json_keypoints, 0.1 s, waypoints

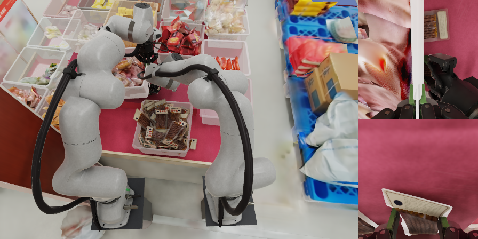R 610 108 94, 6 49 -87, -99 12 -1, 52. L 667 114 251, -12 8 -99, -10 -99 -6, 7. Camera -158 -46 1181, 45 -1 -89, -3 -100 0
{"right": {"points": [602.5, 50.2, 198.2, 645.8, 104.2, 93.8, 574.0, 112.6, 93.4]}, "left": {"points": [681.4, 105.2, 369.6, 666.1, 100.7, 249.9, 668.8, 127.8, 251.7]}}

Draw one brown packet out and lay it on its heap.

{"right": {"points": [594.0, 36.1, 203.7, 615.2, 92.1, 98.5, 583.7, 95.3, 98.6]}, "left": {"points": [681.3, 105.0, 370.2, 666.5, 104.3, 250.7, 668.5, 124.2, 252.0]}}
